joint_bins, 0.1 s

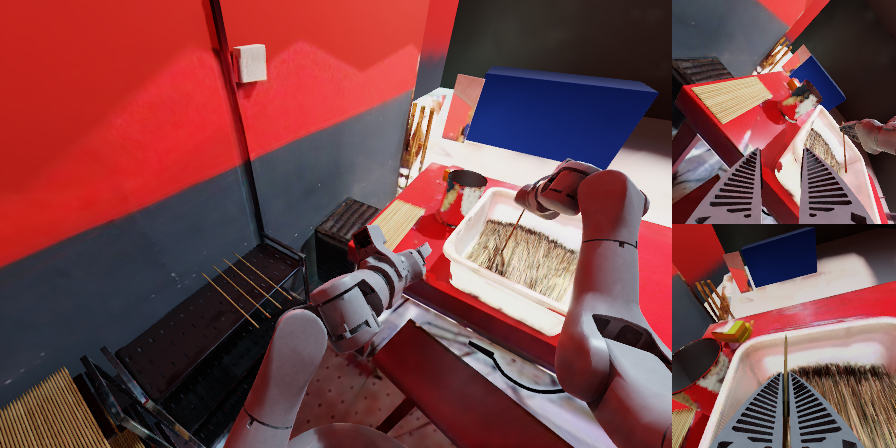R joints -23 -14 22 -92 44 -60 -43, 718 -541 180, 70 -39 -60, -62 -75 -23, 5. L joints 60 -4 30 -128 -58 41 44, 508 -160 188, 74 -52 -43, -10 -72 69, 53. Base. Camera 55 26 642, 78 0 -63, 0 -100 0

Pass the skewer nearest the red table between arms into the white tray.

128 128 128 128 128 128 128 0 127 127 123 134 128 125 129 118 128 128 128
